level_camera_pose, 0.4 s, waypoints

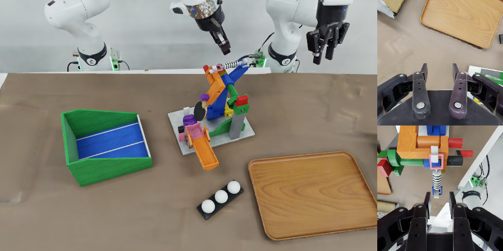R 120 586 705, 41 90 16, -32 -2 95, 29. L 408 586 665, 12 94 -31, -88 -4 -47, 45. Camera 896, 2 82 58, 100 -2 0
R530647426541590516468498595029 L602647416512594469412496453045

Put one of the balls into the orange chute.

R495637422531594511468500595029 L581662391511597478435491425055
